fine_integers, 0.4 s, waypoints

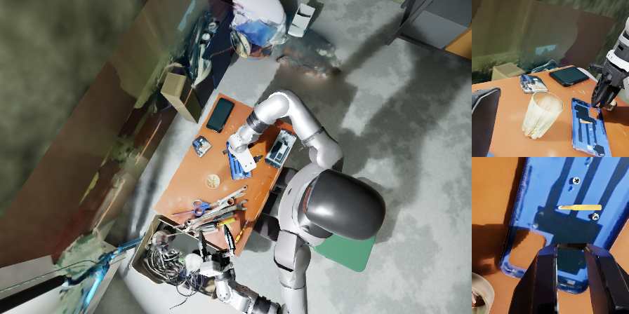R 254 -90 54, 0 -2 -100, 56 83 -1, 14. L 201 193 191, 65 -76 -1, -71 -62 34, 77. Camera 173 94 933, 9 -19 -98, -90 -44 0
25360,-9022,5360,9206,29944,-279,1426,20098,19300,19088,17359,-4502,14665,7750

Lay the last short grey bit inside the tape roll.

26949,-12544,5583,15064,27591,485,870,20122,19310,19076,17355,-4506,14656,7816
